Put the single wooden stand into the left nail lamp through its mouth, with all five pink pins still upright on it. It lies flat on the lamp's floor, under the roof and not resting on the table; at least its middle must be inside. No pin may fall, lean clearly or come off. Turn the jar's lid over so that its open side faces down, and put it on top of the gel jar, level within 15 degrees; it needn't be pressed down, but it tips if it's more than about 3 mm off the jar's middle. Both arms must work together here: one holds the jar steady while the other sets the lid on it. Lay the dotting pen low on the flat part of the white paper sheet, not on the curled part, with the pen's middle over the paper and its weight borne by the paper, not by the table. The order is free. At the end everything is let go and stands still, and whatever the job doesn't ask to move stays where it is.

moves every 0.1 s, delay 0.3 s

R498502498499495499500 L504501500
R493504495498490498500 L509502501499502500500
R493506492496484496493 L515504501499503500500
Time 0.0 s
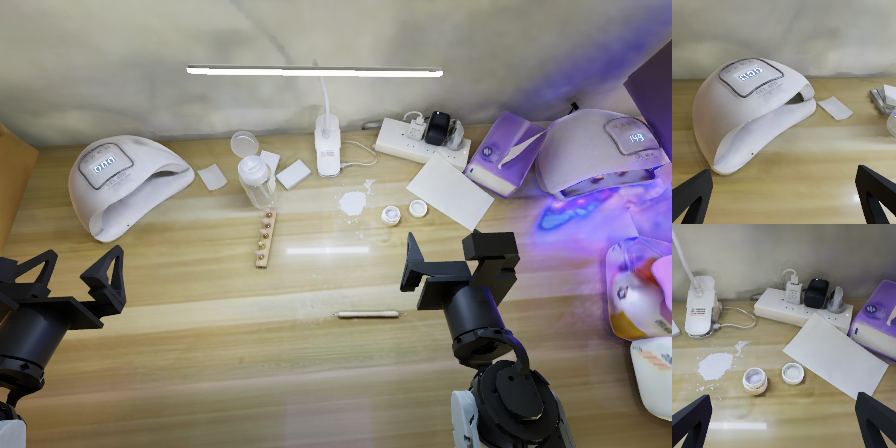C568 R541603288497537593600500503089e539592129 L418603282497538593600500503089e429590123

R492507490495481495494 L520505501499504500500
R493508490495481495493 L525507502499505500493e492501502
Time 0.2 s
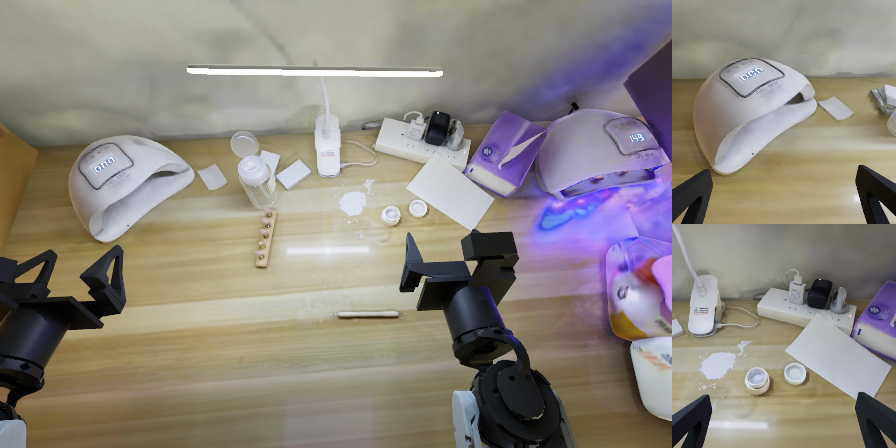C568 R540603288494537593600499507089e542592129 L418603282497538593600500503089e429590123

R493508490495481495500 L528507503498506500493e491502504
R492508490495481495493 L529508503498506501492
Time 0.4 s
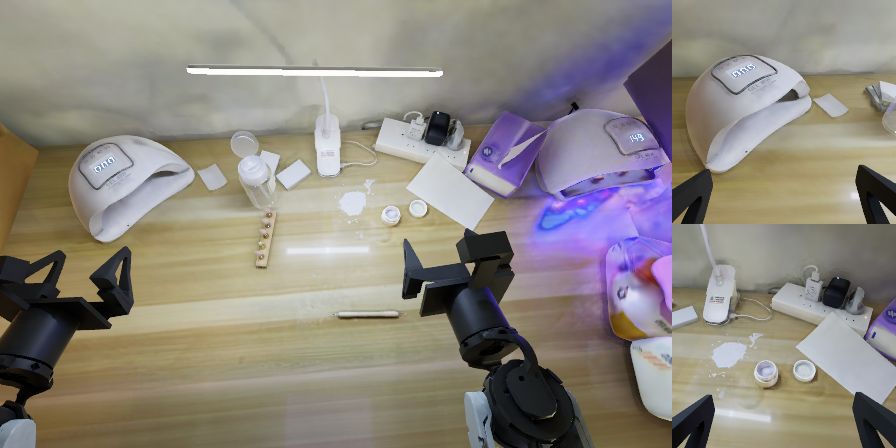C568 R539604287488539591599497515086e547591129 L420604282498538592600500503089e429590123

R492508490495481495495 L530507503499506501500
R492509490495481495493 L532509502498506500493
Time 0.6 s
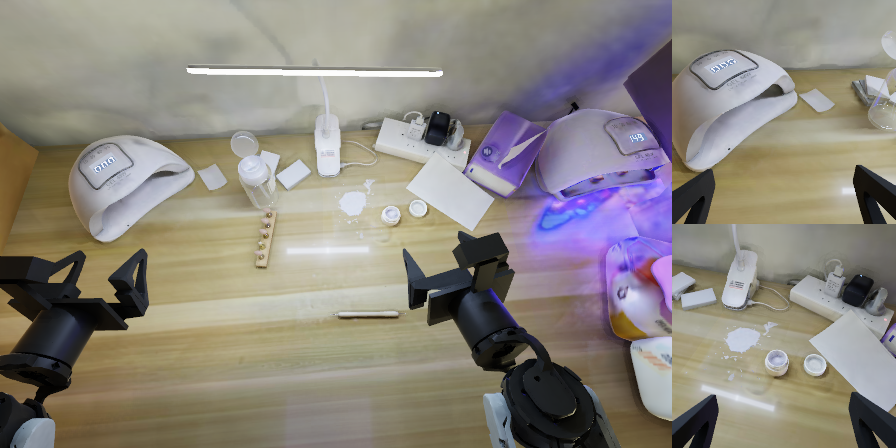C568 R538605285477542588596494528081e557590129 L425606282501539592600500499086e429590123

R491509489495480495500 L531510502498506500500
R491508490495480495494 L530509503498506501493
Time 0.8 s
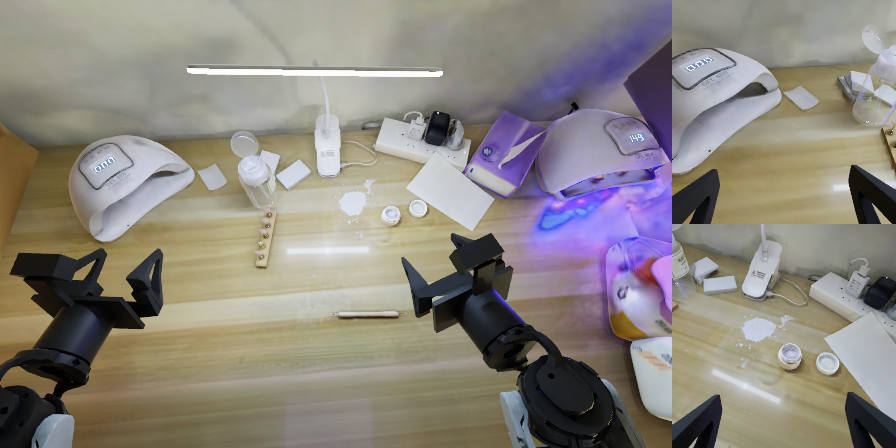C568 R536606283466547582590491543075e569587131 L432608283505540591600500494079e427591124

R493506491495481495500 L531509503498506501500
R492506491495481495493 L531508503499506501493
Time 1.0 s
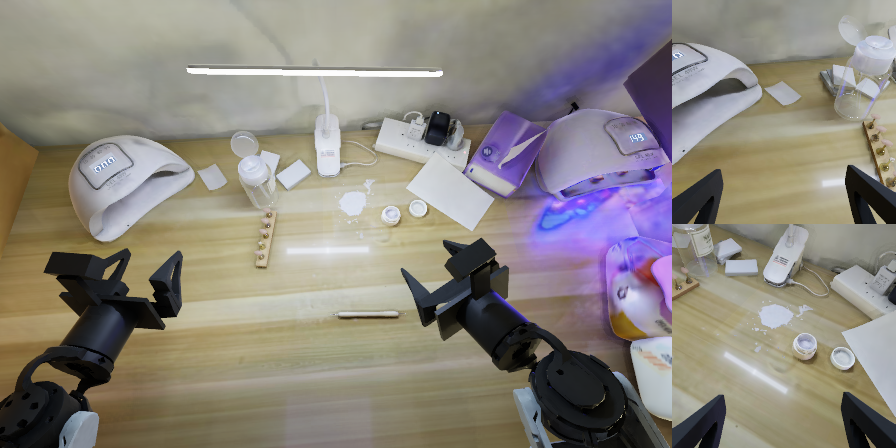C568 R535609280457551574583490555070e577585133 L438610283509541591600500491075e428591125

R492507491496480495495 L530509503499506500500
R493507491496480495493 L531509503498506500493
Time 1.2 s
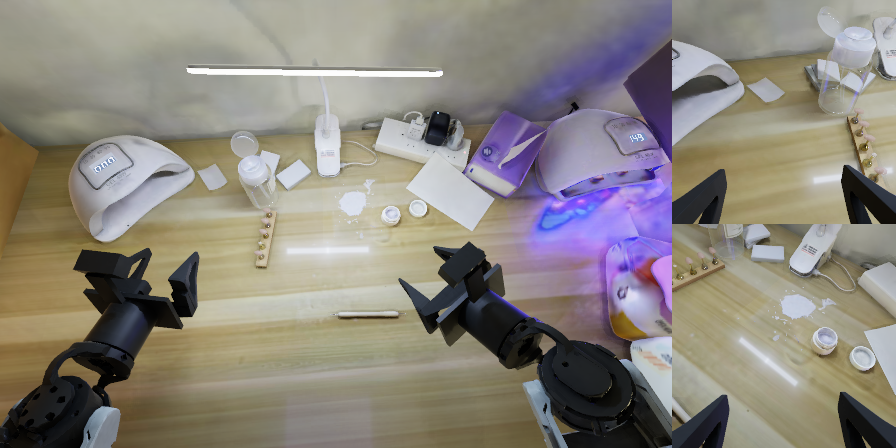C568 R534610278452555568577490563068e584583135 L443612283511542590599500488071e428592126

R494506492496481495500 L530509503498506501500
R494506492496481495494 L530507504498506501494
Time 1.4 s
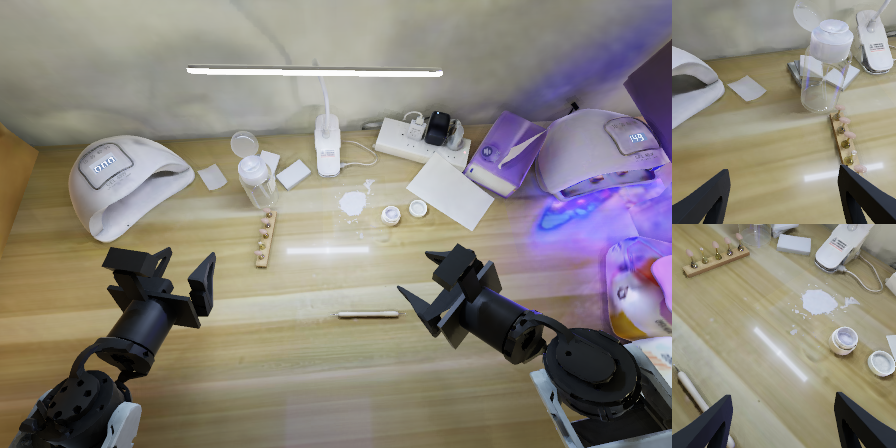C568 R531612276444560557565490575062e593579141 L451614284515544589599500483066e428592128

R493506492495481495500 L528508503498506500500
R495506493495481495493 L521509503499504500500
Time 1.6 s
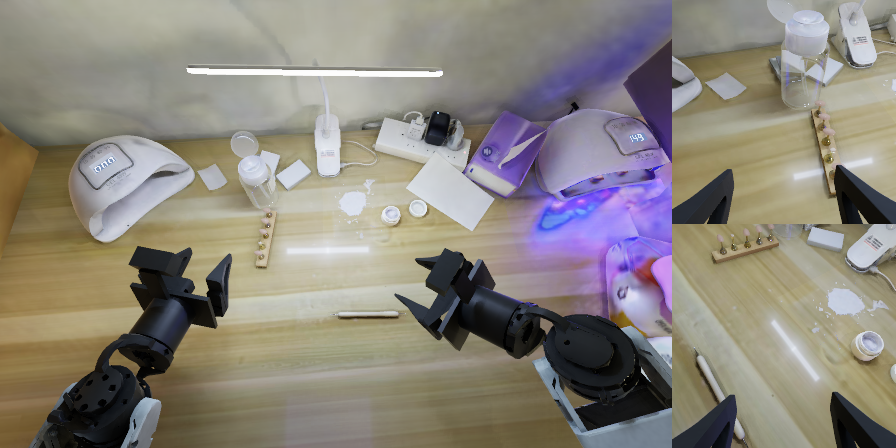C568 R530614273438563547554491584057e600576146 L457616285519545588598500479061e429593130

R495504494496481495500 L515511503
R495504494497481495493 L509512503
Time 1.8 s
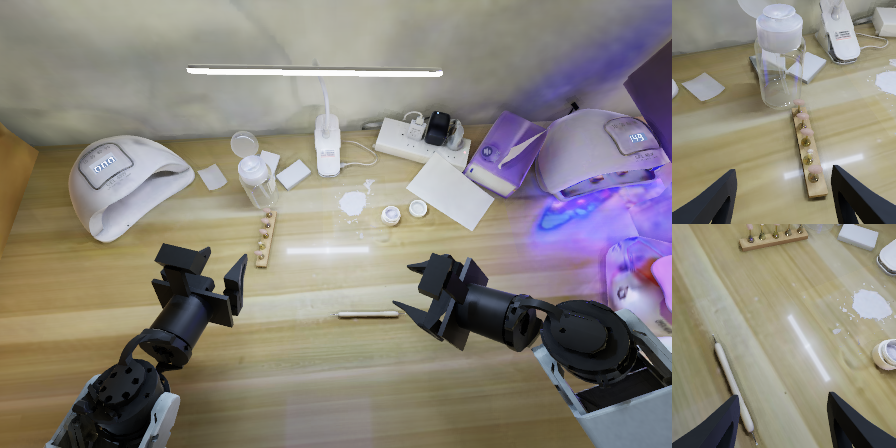C568 R528616271435567536542492590053e605574152 L463618285522546586597500475058e429594132

R495505494496481495500 L505511503500501500500e496502506
R495508496497485496495 L503507503e495502505
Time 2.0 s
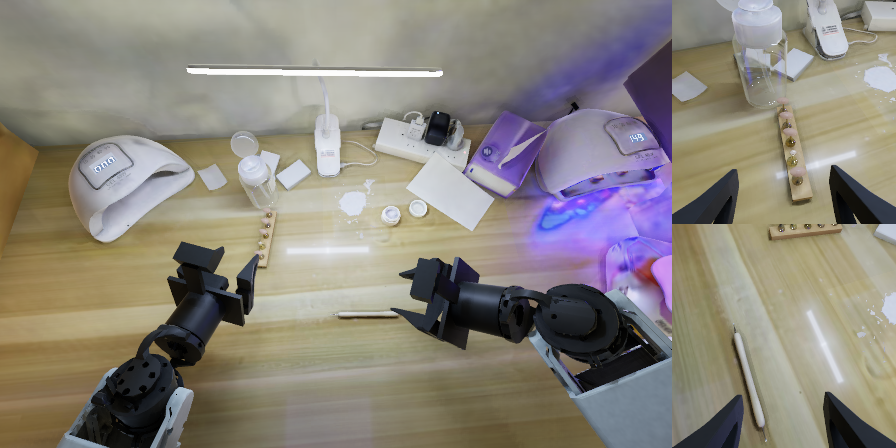C568 R526618269433570525529494595048e609572158 L466621286524547585596500473056e429594133

R495510499498489497500 L503505502
R495509498499492498500 L501504501
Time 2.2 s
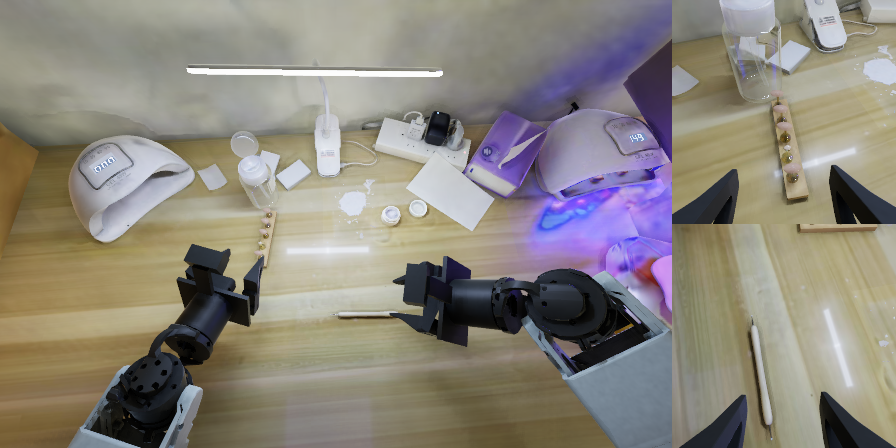C568 R525619267433573516519496598045e611570163 L467623286524547585596501472056e429595134

R495509497498495500500 L500503501
R496507499 L501501501
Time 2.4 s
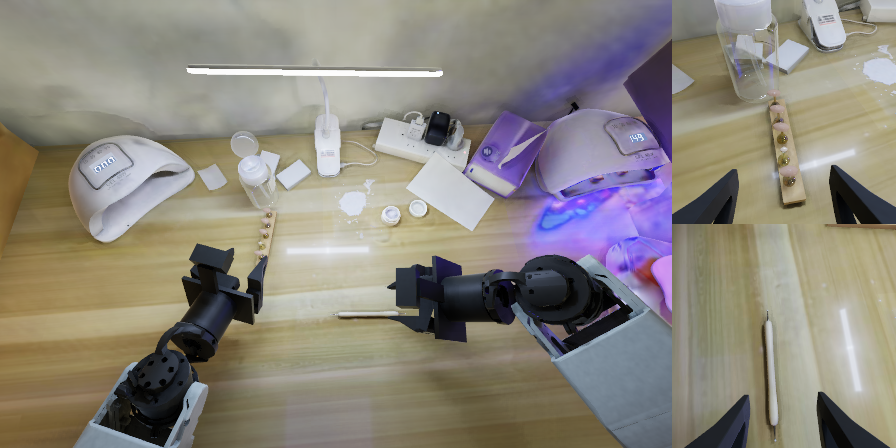C568 R524621266435576506506498600041e613569169 L468625287524547585596500472056e429595135

R496508498 L501500501
R494507498 L501501501
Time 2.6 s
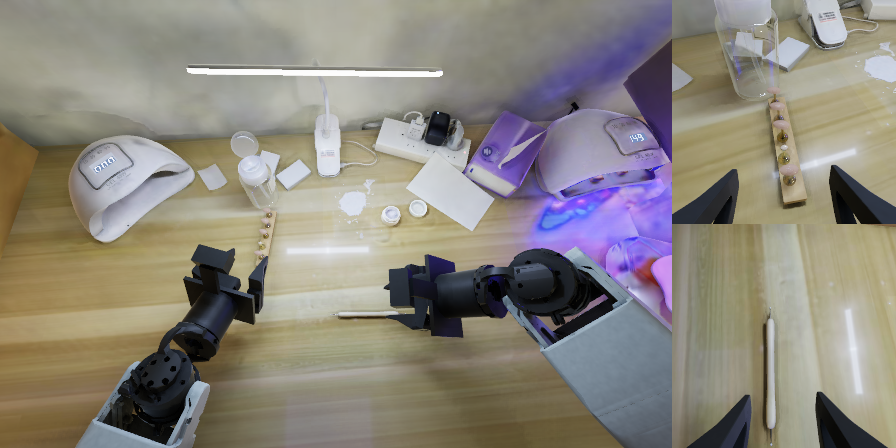C568 R524623266436577503501498600040e612570171 L468626287524547585596500472056e429595135

R495504499
R497505499 L501501501
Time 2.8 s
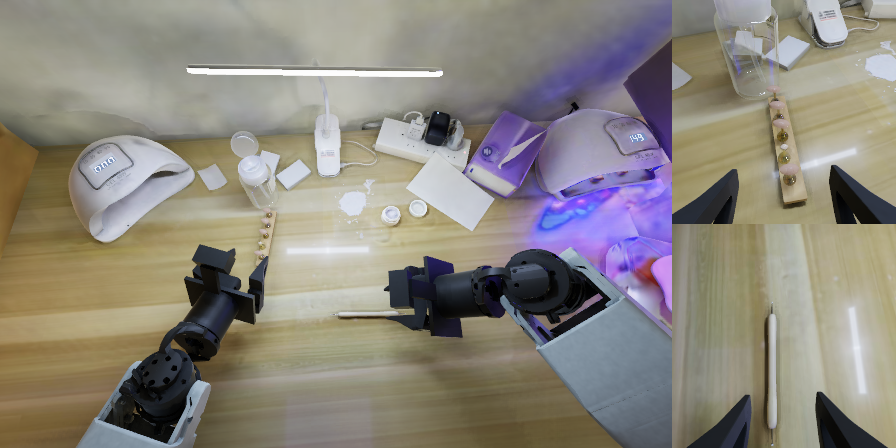C568 R524625266436577501501499600040e612570172 L468626287524547585596500472056e429595135

R496505498 L501501501
R496504498
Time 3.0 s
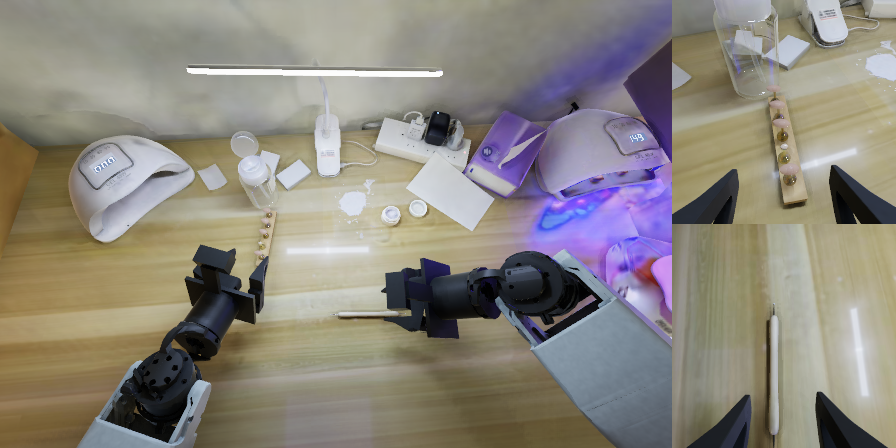C568 R523626266436577501501499600040e611571172 L468627287524547585596500472056e429595135

R496502498
R497500499
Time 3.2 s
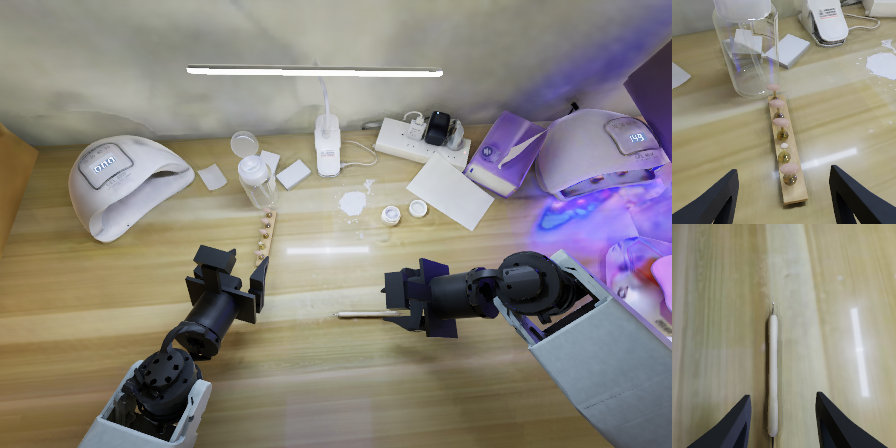C568 R523627266436577501501499600040e611571172 L468627287524547585596500472056e429595135

R498500499 L501498501
R498500499
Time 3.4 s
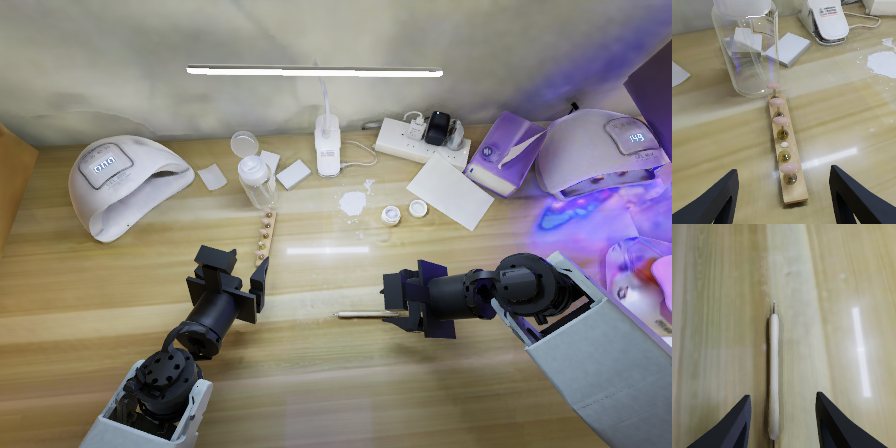C568 R523628266436577501501499600040e611571172 L468628287524547585596500472056e429595135

R498500499
R498500499
R498499499
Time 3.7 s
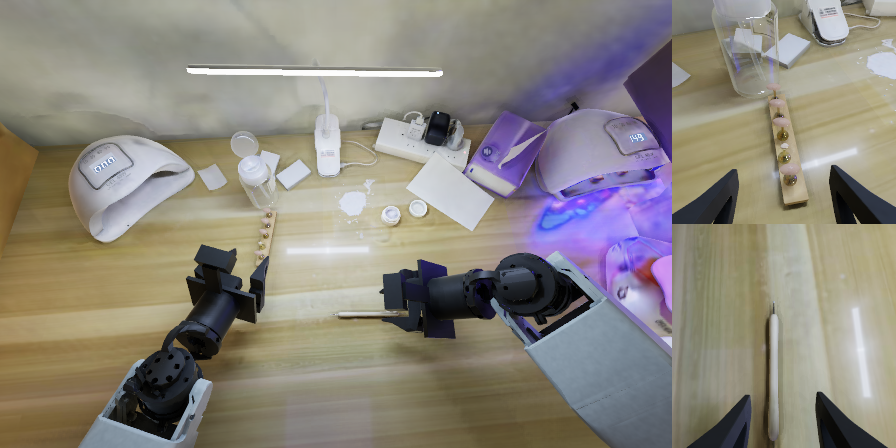C568 R523628266436577501501499600040e611572172 L468627287524547585596500472056e429595135

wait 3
R496507498 L503507502
R492513496 L505514505
R488518495500500499500 L507520506499501500500
R487518495 L506520507
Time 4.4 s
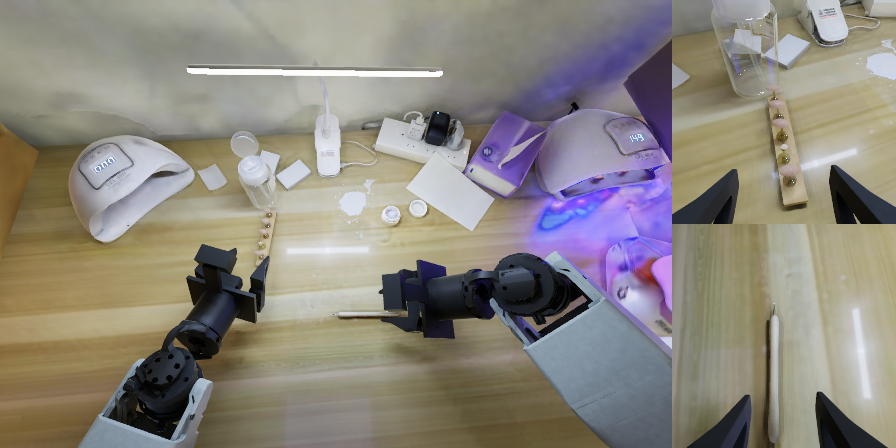C568 R522628265436576501500499600040e610572172 L468627287524547585596500472056e429595136

R490515498501500500495 L505515506500500500493
R494512501501500500495 L503513505500500500493
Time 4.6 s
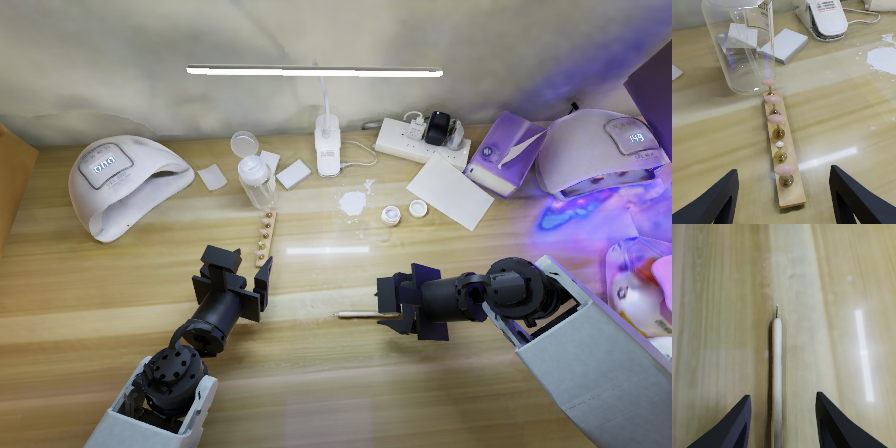C568 R520631264436577500500500600040e609573171 L469631288525547585596501471056e429596137

R497509501500500500495 L503509503500500499494
R498506501 L502506503
